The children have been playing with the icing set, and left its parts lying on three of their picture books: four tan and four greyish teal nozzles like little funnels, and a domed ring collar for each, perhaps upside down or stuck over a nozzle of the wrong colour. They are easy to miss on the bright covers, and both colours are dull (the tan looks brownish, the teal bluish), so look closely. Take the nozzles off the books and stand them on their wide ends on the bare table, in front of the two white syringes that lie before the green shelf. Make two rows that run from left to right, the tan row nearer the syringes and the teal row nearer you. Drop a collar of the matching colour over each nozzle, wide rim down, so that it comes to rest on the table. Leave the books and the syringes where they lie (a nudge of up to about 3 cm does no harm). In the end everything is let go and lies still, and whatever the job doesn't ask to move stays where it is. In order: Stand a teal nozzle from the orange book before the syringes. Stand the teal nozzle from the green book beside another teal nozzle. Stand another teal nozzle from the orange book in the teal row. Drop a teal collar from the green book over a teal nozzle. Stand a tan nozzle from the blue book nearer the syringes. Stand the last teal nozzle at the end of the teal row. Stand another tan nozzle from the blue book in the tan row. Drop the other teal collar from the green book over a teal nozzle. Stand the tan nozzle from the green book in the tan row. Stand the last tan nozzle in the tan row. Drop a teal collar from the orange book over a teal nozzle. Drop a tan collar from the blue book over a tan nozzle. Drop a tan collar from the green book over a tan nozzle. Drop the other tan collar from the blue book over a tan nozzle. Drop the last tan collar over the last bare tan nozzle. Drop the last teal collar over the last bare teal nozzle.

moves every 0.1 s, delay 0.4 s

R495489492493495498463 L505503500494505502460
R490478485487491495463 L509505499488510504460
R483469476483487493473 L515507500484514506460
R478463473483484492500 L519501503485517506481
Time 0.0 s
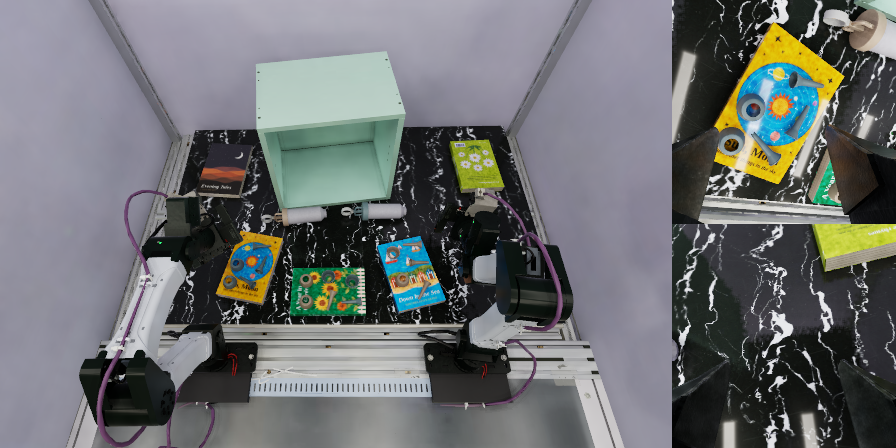C560 R583729391500536593598517493087 L428711356502579561588471536087

R479484472481486493500 L517495504490514505486
R475506461475485493500 L516496503489514506495
R474513455472485492500 L518499501487515507500
R471507452472483491500 L521502502484517508500
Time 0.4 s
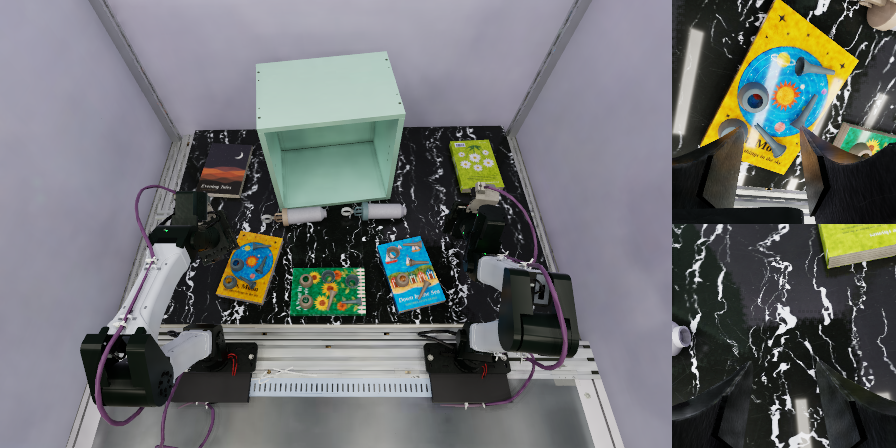C560 R581718387496542591599511499050 L431716355505589546592478532036

R471497453475482491500 L522504501482518508500
R474492454476483490500 L520504499482518509500
R477494453476484490500 L518502499483517508500
R485494462481489492500 L512499498488514507500
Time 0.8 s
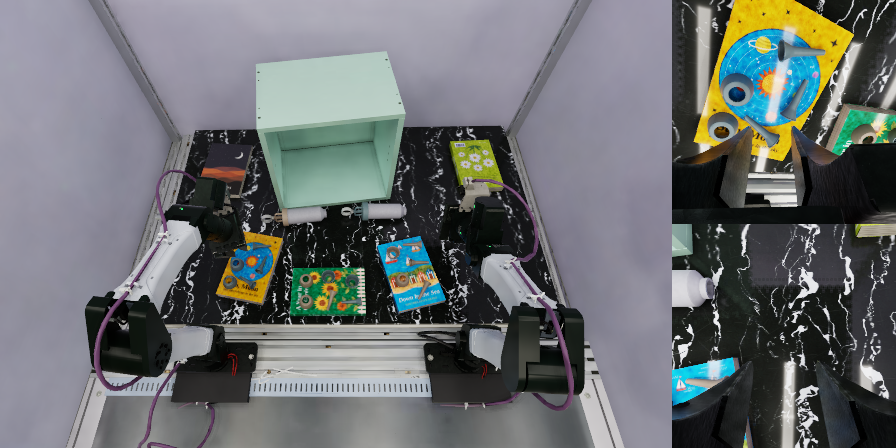C560 R573720376487563577599506511050 L438717356507594532597485521031

R491493468482489492500 L508497497487514507500
R495491472481488491500 L506497496485515507500
R496490481486490493500 L505502500489513506500
R497493488490493495500 L503508500492509505500
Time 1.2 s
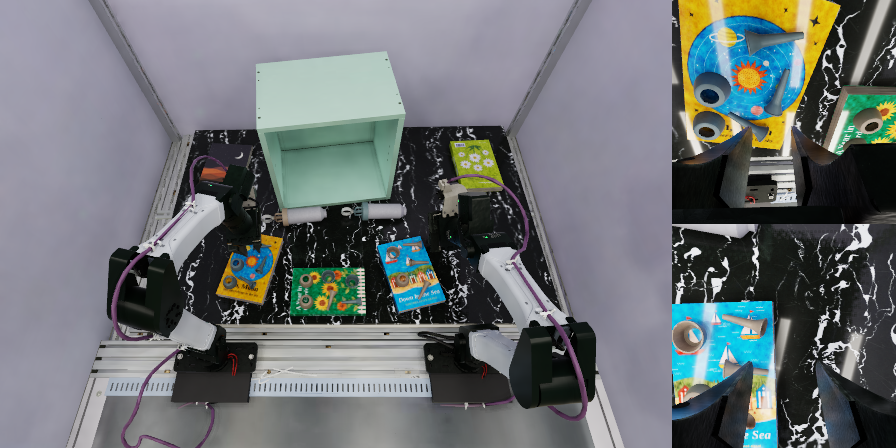C560 R564718364480578559596503527050 L444721356506599513600493507031

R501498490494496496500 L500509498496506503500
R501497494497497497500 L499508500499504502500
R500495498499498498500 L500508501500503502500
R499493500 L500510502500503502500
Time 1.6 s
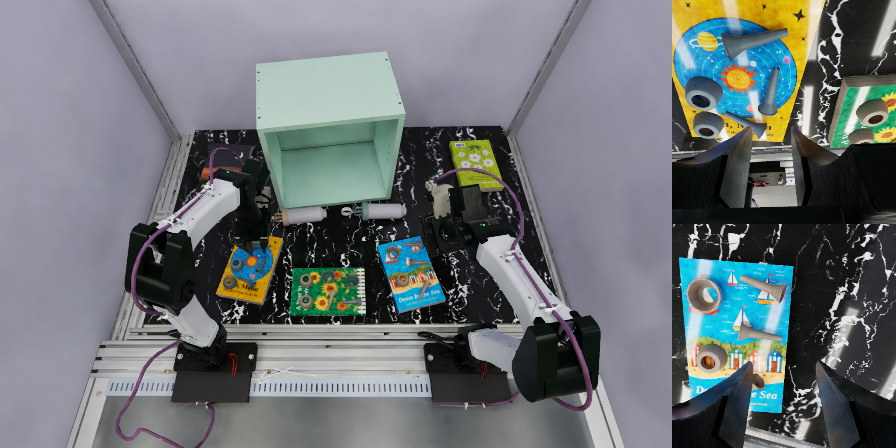C560 R562716359481586547594502535050 L446723356503600501600497498031

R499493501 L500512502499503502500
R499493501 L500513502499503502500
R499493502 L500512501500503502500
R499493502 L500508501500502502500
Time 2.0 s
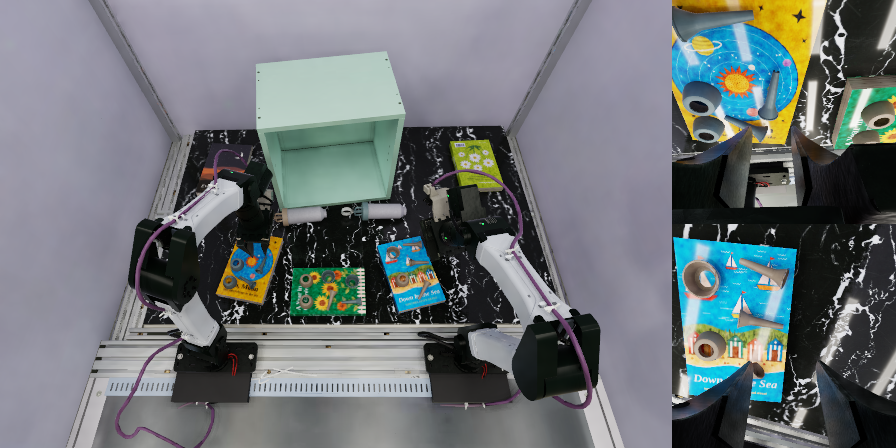C560 R563717357482588544594502535050 L446725357502600500600498497031

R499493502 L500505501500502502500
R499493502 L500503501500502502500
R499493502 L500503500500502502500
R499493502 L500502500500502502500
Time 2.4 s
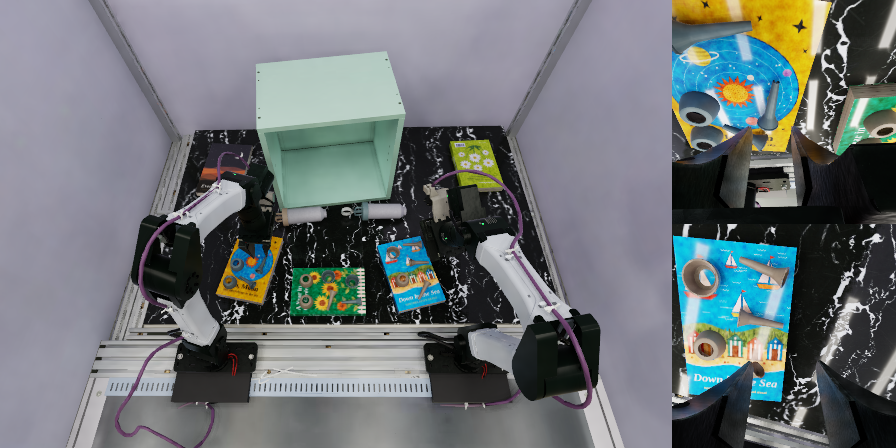C560 R563717357482588544594502535050 L446728357502600499600498497031

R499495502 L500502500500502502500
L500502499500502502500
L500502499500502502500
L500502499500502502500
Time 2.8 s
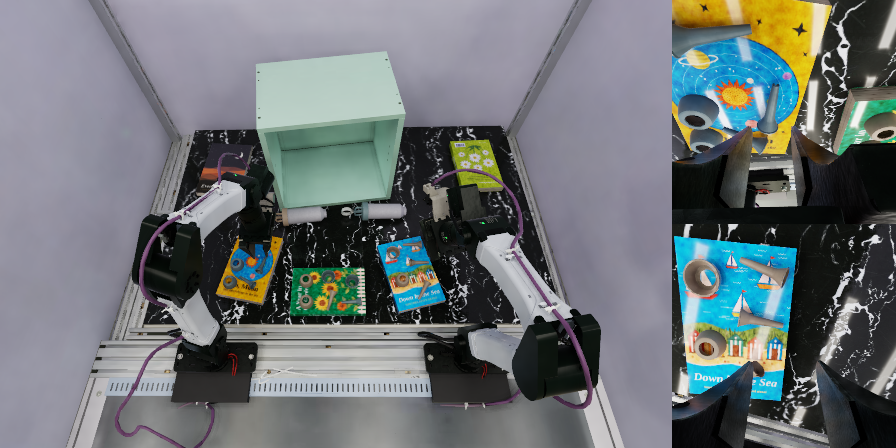C560 R562715358482588544593501536050 L447728357502600500600498497031

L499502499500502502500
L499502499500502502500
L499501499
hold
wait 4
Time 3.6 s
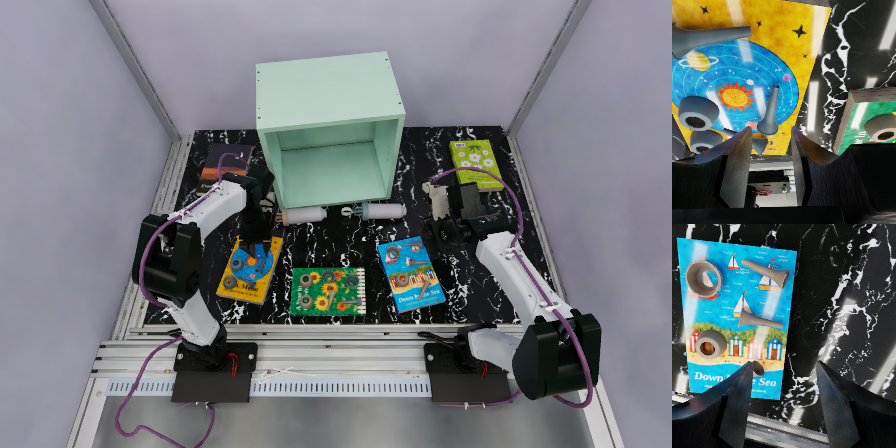C560 R562715358482588544593501536050 L446728358502600500600498496031

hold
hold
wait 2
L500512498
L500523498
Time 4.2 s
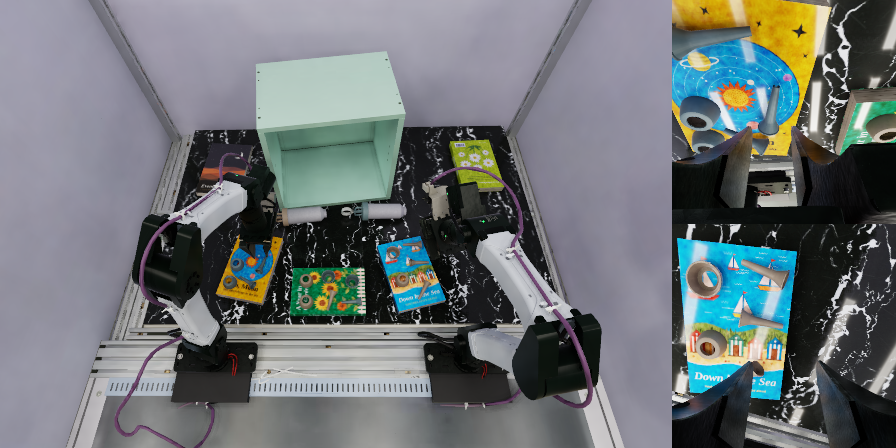C560 R562715358482588544593501536050 L446728358501600500600499495031

L500528498
L501527502
L503518507
L504513509504500499500
L503508508503500499500
